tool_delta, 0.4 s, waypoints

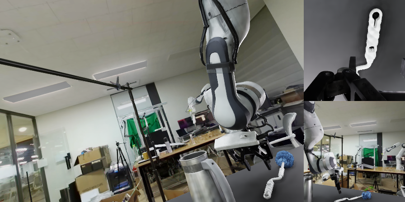R 334 232 612, 23 95 20, -66 0 75, 59. Camera 323, 7 -21 98, 95 32 0

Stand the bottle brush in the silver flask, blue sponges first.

R500502579500500502501
